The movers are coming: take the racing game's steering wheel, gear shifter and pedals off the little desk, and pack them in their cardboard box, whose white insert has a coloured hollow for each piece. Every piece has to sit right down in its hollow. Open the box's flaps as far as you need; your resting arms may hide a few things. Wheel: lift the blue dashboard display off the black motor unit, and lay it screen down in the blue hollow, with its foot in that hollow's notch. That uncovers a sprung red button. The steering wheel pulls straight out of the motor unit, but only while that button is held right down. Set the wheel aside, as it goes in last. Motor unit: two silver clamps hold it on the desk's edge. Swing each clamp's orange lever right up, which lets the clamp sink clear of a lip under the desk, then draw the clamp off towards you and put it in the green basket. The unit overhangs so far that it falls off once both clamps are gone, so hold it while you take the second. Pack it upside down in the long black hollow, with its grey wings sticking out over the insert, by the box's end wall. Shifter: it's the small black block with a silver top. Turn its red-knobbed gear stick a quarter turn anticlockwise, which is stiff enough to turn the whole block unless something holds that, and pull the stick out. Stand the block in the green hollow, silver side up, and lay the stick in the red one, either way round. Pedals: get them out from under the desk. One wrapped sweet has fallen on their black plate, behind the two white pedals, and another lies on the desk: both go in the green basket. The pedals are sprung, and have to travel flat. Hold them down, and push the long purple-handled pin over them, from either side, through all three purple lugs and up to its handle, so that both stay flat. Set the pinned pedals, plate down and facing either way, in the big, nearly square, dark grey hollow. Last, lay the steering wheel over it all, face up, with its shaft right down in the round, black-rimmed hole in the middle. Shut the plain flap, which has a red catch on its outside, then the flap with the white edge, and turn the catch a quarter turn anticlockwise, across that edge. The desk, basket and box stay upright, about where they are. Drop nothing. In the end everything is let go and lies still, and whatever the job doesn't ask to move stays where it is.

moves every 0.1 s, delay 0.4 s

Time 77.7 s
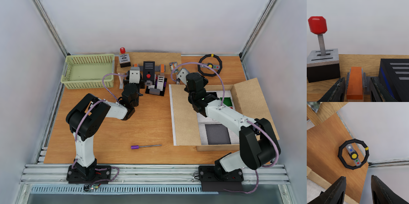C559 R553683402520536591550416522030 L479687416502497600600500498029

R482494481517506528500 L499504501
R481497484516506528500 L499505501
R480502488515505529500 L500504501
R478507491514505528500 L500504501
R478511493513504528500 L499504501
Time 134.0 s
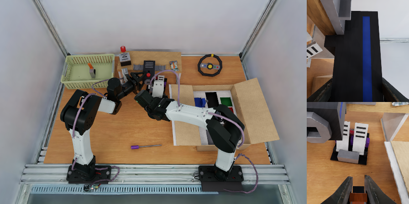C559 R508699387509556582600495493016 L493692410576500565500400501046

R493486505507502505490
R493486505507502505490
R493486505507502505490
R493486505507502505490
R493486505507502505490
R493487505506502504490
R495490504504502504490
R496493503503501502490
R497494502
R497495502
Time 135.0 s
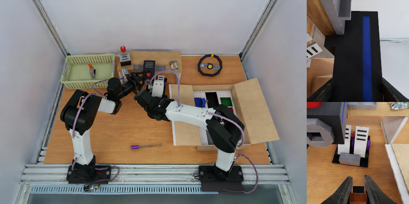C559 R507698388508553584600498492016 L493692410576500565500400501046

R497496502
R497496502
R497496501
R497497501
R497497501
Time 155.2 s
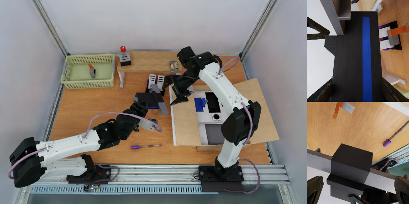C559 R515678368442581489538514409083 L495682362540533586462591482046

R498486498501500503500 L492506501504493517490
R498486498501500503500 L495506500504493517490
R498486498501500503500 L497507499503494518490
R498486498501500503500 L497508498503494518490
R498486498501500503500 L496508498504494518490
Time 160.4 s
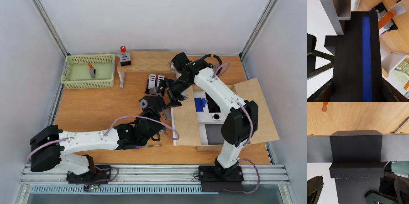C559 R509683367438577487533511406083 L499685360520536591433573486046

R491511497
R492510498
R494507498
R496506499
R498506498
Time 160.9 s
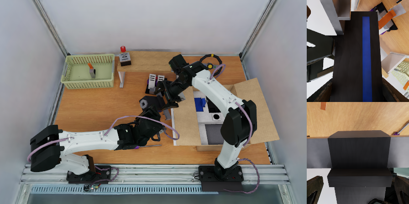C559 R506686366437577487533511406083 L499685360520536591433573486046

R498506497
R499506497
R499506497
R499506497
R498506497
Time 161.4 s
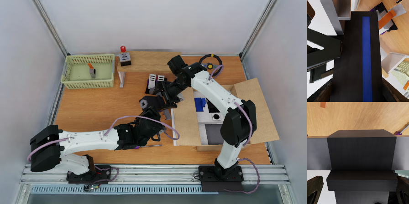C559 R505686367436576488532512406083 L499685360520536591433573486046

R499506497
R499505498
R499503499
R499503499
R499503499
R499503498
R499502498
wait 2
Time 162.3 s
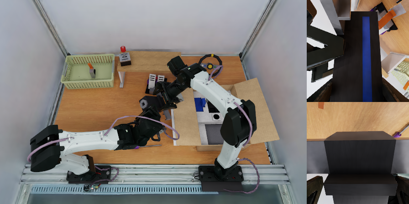C559 R505687366436576488533512406083 L499685360520536591433573486046

R500500499502500499462
R500501500501500499462
R501501501501500499475
R501501501501500499485
R501501501501500499485
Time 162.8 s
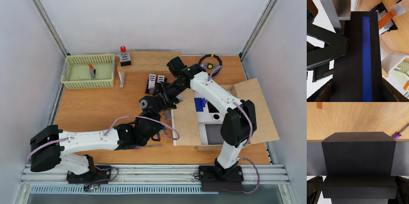C559 R504688366436576488533512406071 L499685360520536591433573486046

R501501501501500499485
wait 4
L500500500500500500529
L500500500500500500529
L500501500500500501525
R499498499 L498506500
R499498498 L498507499499501503500
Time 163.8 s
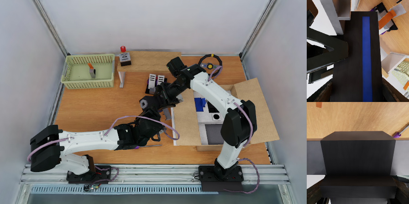C559 R504688366437577488533513406060 L499685360520536591433573486049

R499498498 L498507499499501503500
R499498498 L495502485499501503500
R499498498 L492497472499501503500
R498498498 L491497473499501503500
R498497498 L487496469498500503500
R498497499 L483497468497499503500
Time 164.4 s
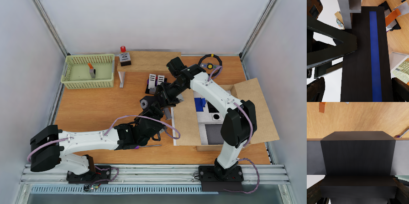C559 R505688366438578489533513406061 L500683360520534592435575486074

R498497500 L478499474497497498500
R498497500 L470504484497496494500
R512494504506496500490 L460511504498492490500
R527492508513492497490 L456519515498490487500
R527491508513492497490 L467522515497493491500
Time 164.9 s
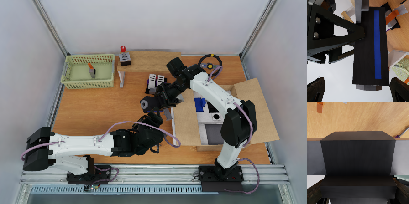C559 R505688366438578489533512406061 L500677347524532592438578489074

R536489511516491496490 L474520516497494488500
R542487513519489494490 L478518516498495484500
R535489511516490495490 L483520512497497488500
R539490512517488493490 L482519513497498485500
R541489512518486492490 L485517514497499482500
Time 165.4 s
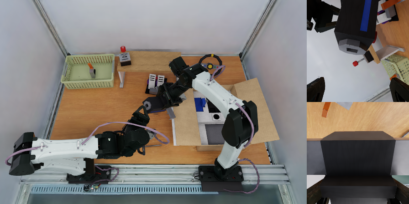C559 R510688367441580491540519410061 L486675351518527595455588484074

R534489511515488494490 L487520512496500486500
R539487514516487493490 L486519514497499485500
R541485515518485492490 L490518515497500482500
R534485513516487493490 L492521512497501486500
R539488514516486491490 L490520514497500484509
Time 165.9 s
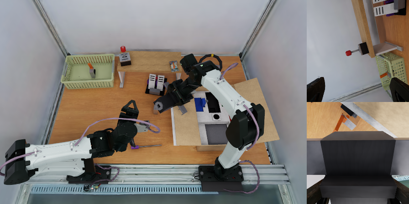C559 R524688370448585497553529420061 L475676358512522597477596481074

R542489513516483490490 L493518515497501481509
R535489512514486492490 L495519512497502484506
R540492514514485490490 L493519515497501483500
R542494514514483489490 L496519515497501481500
R536493512512485490490 L498519513497502484500
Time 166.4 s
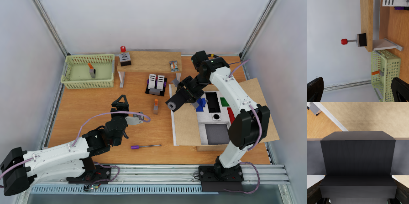C559 R535687374455589501567534434061 L469677364508518598499598482083

R541496514512484489490 L497521516497501483500
R544500515511482488490 L499522516497501481500
R537500513509484489490 L500522514497502484500
R542503515508483488490 L500521516497501482500
R543508515507481487490 L501521517498501481500
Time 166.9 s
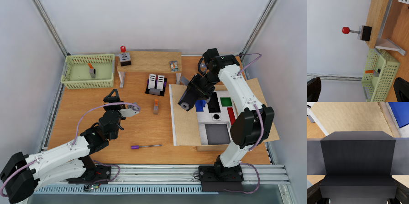C559 R548687377463593506580535451061 L463676371503514599522596486083

R537509514505483488490 L502518514498502483500
R543512515504482487490 L503519516498501482500
R545513515503481487490 L504517518498501480500
R540510514503483489490 L504516516498501482500
R544512514502482488490 L505513519499500480500
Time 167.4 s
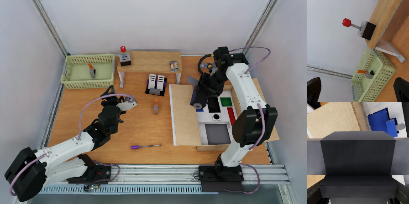C559 R561688381472596509591529471061 L459679379498513599542590489083

R545513514502480487490 L507506521501500478500
R540511514502482488490 L508504520501500480500
R530508510501488491490 L508506523501499478500
R519503508501493493490 L509507524501499476500
R512499507501496495490 L510508530500497473500
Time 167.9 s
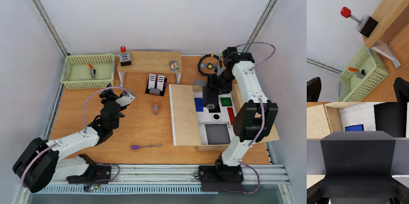C559 R574693384480598507597520491061 L458683385494514599560580492083

R510499507501498496490 L510510531500496471500
R510499507501499497490 L512510532500496470500
R509500506500499497490 L513512531500496470500
R509500506500500497490 L513513532500495471500
R509500506500500497490 L512514532500494471500
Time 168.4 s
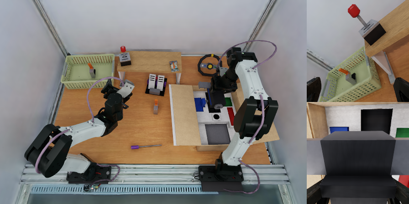C559 R579695385485599505599515501061 L459683395489514598579561500083

R509500506500501497490 L511515530499494473500
R509500506500501497490 L509517526498494476500
R509500506500501497490 L507519521496495480500
R509500506500501497490 L504520512495498487500
R509500506500501497490 L503522509494499491500
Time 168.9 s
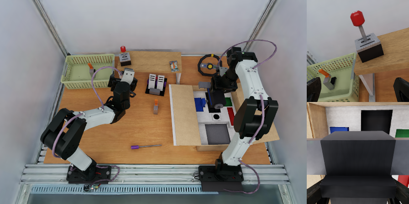C559 R579695386485599506599515502061 L464682409485513598595530511083

R508500505 L503523508494499493500
R507500502 L504522510494499494500
R505500500 L504523510493500494500
R503500499 L503523509493500495500
R502500498 L503522508493500495500
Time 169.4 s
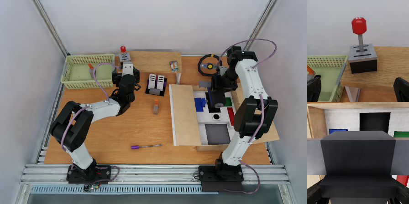C559 R580695387486599506599514502061 L466682415481514597598510518083

R502500498 L503522508493500495500
R502500498 L502523505493501497500
R502500498 L501523503493502499500
R502500498 L500523501493502501500
R502500498 L500522501493503502500
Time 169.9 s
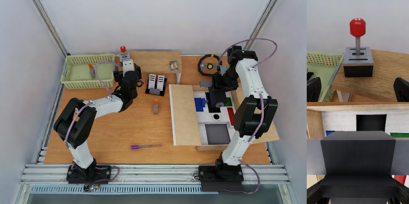C559 R581695387487599506599513501061 L468682418479516597598500521083

R501500499 L500521501493503503500
L501521501493503503500
L501521501494503503500
L501520501494503503500
L501520500494503503500
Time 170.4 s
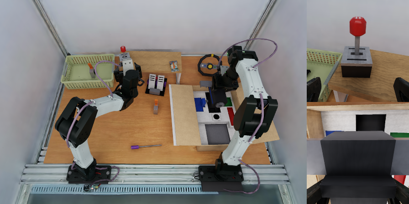C559 R581695387487599506599513501060 L468683419479517596598497522083

L501519500494503503500
L501519500494503503500
L501519500494503503500
L501519500494503503500
L501519500494503503500
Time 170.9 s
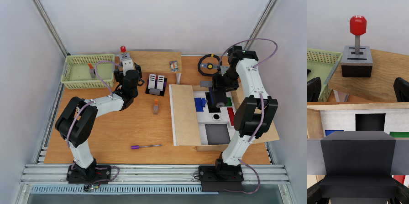C559 R581695387487599506599513501060 L468683419479517596598498522083

L501519500494503503500
L501516500495503502500
L502512499496503501500
L501507499497502501500
L501505498
L500504498
L500503499
L501502499
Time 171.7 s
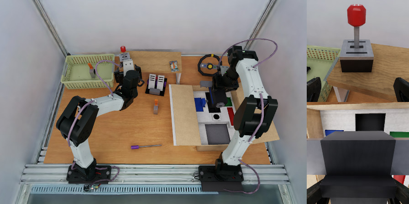C559 R581695387487599506599513501060 L468687419480521596598500520083

L500502499
L500502499
hold
hold
hold
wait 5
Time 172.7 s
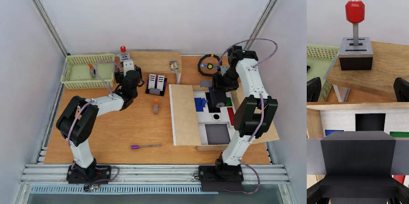C559 R581695387487599506599513501060 L468687419481522596598501520083

hold
hold
hold
hold
R501511502499500500490 L496499513501498499500
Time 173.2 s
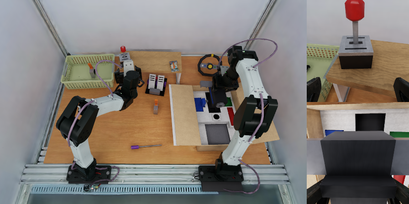C559 R581695387487599506599513501060 L468688419481522596598501519083

R502521504497500500490 L493500525501496499500
R502522505 L493500526501496499500
R503528506497500500490 L496498529502498499500
R503529505497500500490 L498496525502499499500
R503529504 L500495525
R503524502 L501494520
R504522502498500500490 L502496516
R504519501 L503495513
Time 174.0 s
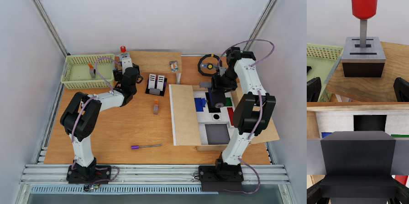C559 R582700389487599503599513501060 L464691426477523594597502524083

R504519501498500500490 L503495514
R504519499 L502495514
R503519499497500500490 L502494514
R503518498497500500490 L503494514
R503519498497500499490 L503493514
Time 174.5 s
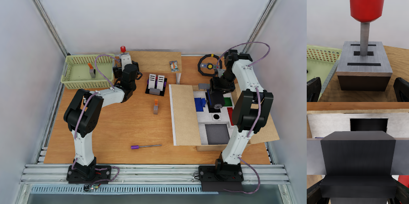C559 R582706391487599501599513501060 L463693431476524594597501524083

R503516497 L503492511
R503512497 L504491509
R502510496 L504491507
R502509495 L504491507
R501509495 L504491507
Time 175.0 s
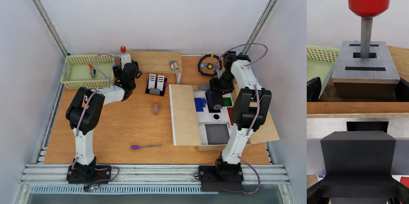C559 R582710392488599500599512500060 L462694434476524594597501524083

R501509495 L504491507
R501509495 L503491506
R501509495 L502493503
R501509495 L501495501
R501508495 L500497501
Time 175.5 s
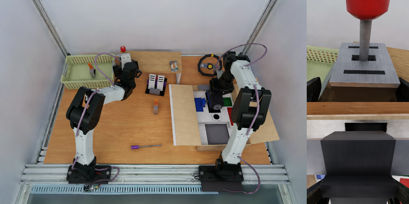C559 R583710392488599500599512500060 L463694435476524594597501524083

R501505497 L500497500
R501502499 L500497500
R501500500 L500497500
L500497500
L500497500
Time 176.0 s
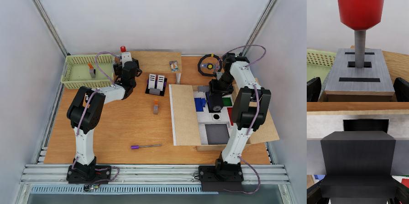C559 R583712391488599498599512500060 L463692436477522595597501524083

L500498500
L500498500
L500498500
hold
hold
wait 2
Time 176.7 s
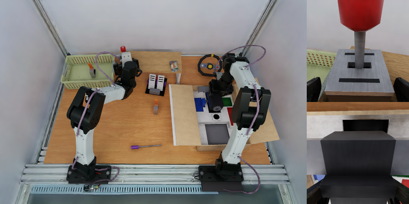C559 R583712391488599498599512500060 L463692436477522595597500524083

L500499500500500500460
L500499500500500500460
L500499500500500500471
L500499500500500500485
L500499500500500500485
L500499500500500500485
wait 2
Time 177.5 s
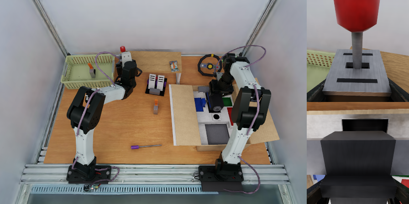C559 R583712391488599498599512500060 L463692436477522595597501523056

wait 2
L500488498
L501477497
R501503501499500501490 L504472483
R501507503498501501490 L507468469
R501510504 L509465457
R501511505497500501490 L504465449503502498490
R500509506 L497469448504504498490
R500505507 L489476456504503497490
R500502508500500500490 L481481461504508497490
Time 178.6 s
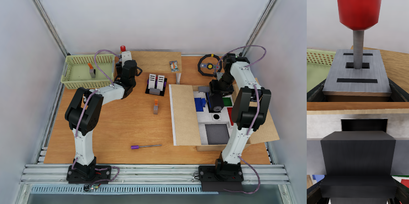C559 R583713391488599497599512500060 L464689431478525594597504522056

R500500509 L477484465504514497490
R501500509 L476487468503516497490
R503499511502501500490 L476482469505519497490
R505499512 L482478469507522496490
R506500513 L490482472506521497490
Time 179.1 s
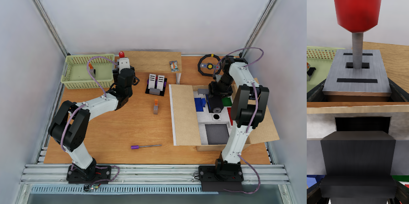C559 R583717390488599493599512499060 L462684414486526596599504513056

R506499514502502500490 L491484469506524497490
R506498515503502500490 L494486467506527497490
R505498517503502500490 L495494460504531498490
R504498517503501500490 L500496458504533498490
R504499515502500498490 L513499459503536499490
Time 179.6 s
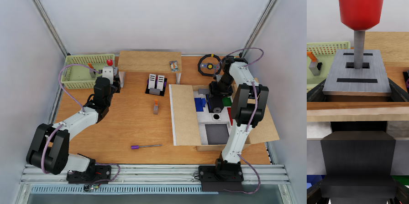C559 R584718391487599492599513498060 L449681403504526596600501496056

R504499513502500497490 L522503459502538499490
R503500511502499496490 L531508460502538499490
R502501511502499495490 L536511460502538499490
R501503510503499494490 L543513461502537499490
R502504510503499493490 L547513462502536499490
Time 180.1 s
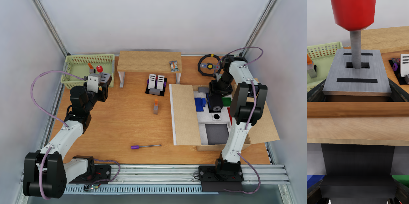C559 R585719394487599493599513499060 L443681390532524592594499467056

R502505509504500492490 L550513465503534499490
R502507509504500492490 L552516468502532499490
R501507509504500493490 L545515474502527499490
R501504509505500494490 L544513477503524498490
R501503508506500494490 L543510479504523498490
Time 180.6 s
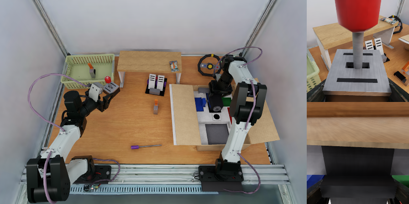C559 R585720394489599492599511500060 L453685379563523574576499435056

R500504508507500494490 L544509480505522498490
R500504508508501495490 L546510479504522498490
R500503507507501496490 L546509480505521498490
R499503507507500496490 L546509481505521498490
R499503506507500496490 L546507486505519497490
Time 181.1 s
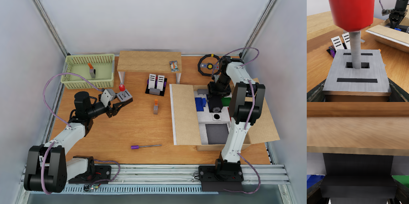C559 R585722394493600493600507500060 L470692373581525553555496417056

R499504505507500496490 L542502491505515497490
R498504505507500497490 L537495497507512496490
R498503505506500497490 L528488500508508495490
R498503504506500497490 L523487504507504496490
R498503503505500497490 L519489505506502496490
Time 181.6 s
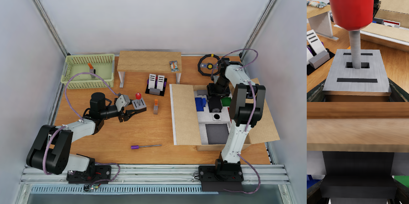C559 R585723394496600498600504500060 L486701367590527533536493407056

R498503503505500497490 L519490506504501497490
R498503503505500498490 L517491506503501497490
R498502502504500498490 L515492505503500497490
R497503502504500498490 L514491504503500496490
R497504502504500498490 L513492504503500496490
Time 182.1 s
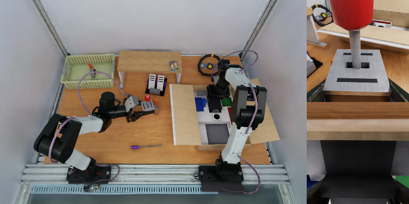C559 R584724393497600503600503500060 L494701367593525528530497405056

R497504501504501498490 L513491504502501496490
R497505501503501499490 L511490504503501496490
R497505502 L509488503503501496490
R498506502 L507489501503501496490
R497506502 L506489500502501497490
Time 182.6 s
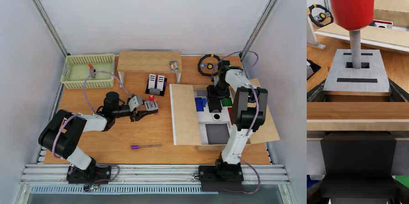C559 R584724393498600507600502501060 L497703369592525528530497405056

R497506502 L506489500502501497490
R498506502 L506490500502501497490
R497506502 L506490499502501497490
R497506502 L506491499502501497490
R497506502 L505491499502501497490
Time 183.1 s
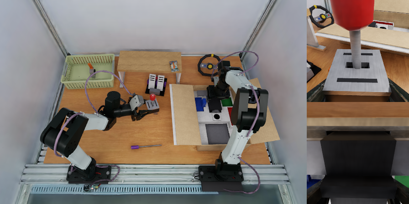C559 R584723393498600508600502501060 L498702370593525529530498405056

R497506502 L505490499502501497490
R497506502 L505490499502501497490
R498505502 L505491499502501497490
R498504501 L505490499502501497490
R498503500 L505490499502501497490
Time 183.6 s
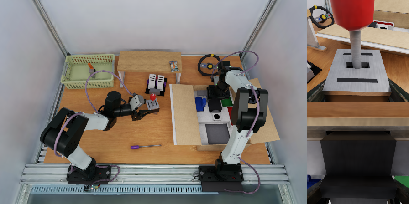C559 R584724393498600508600502501060 L499702370592525529530498405056

R498503500 L505490498502502497490
R498503500 L505490498502502497490
R498503500 L505490498502502497490
R498503500 L505490498502502497490
R498503499 L505490498502502497490
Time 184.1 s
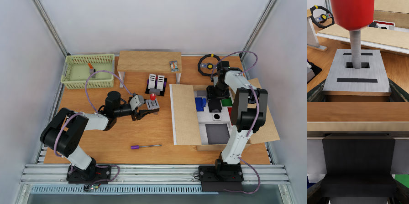C559 R585724393500600509600500501060 L499702370592525529531498405056

R498503500 L505490498502502497490
R498503500 L504491499502501497490
R498502500 L503493499501501497490
R498503500 L501495499
R498502500 L501497499
R498502500 L500498499
R498502500
R498502500
R498503500
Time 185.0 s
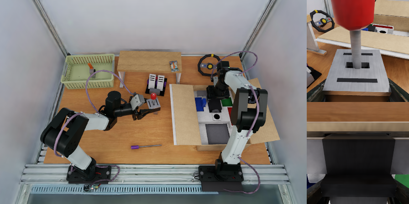C559 R585724393500600509600500501060 L500700370593522529530499405056

R498503499
R498502500
R498502500
R498502500
R498502499
R498502499
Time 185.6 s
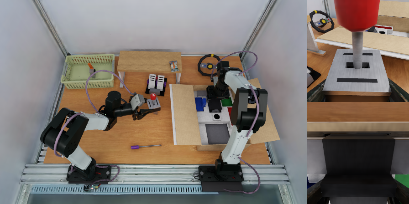C559 R585724393500600509600500501060 L500700370593522529530498404056

R498502500499500501514
R498502500499500501510
R498502500499500501509
hold
R499486497
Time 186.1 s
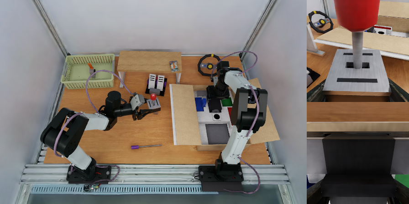C559 R585724393500600509600500501061 L500700369594521528529498404056

R499472496
R499454494
R499436494
R485430490503493501500
R472429485505488501500
